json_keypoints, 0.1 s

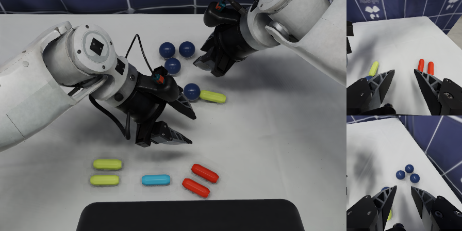R 542 -40 71, 22 55 -80, 93 -37 0, 33. L 390 -3 66, -14 -67 -73, -98 20 0, 46. Camera 4 3 854, 46 2 -89, 1 -100 -2
{"right": {"points": [515.8, -106.2, 167.5, 517.0, -30.1, 71.0, 566.6, -49.6, 70.9]}, "left": {"points": [406.6, 78.0, 153.1, 357.8, 3.5, 66.0, 423.0, -9.5, 65.9]}}

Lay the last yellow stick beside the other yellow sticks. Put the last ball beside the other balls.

{"right": {"points": [507.9, -113.3, 165.0, 506.6, -37.2, 68.4, 556.6, -54.9, 68.4]}, "left": {"points": [417.8, 79.5, 152.9, 372.9, 2.5, 65.9, 438.7, -7.0, 65.8]}}
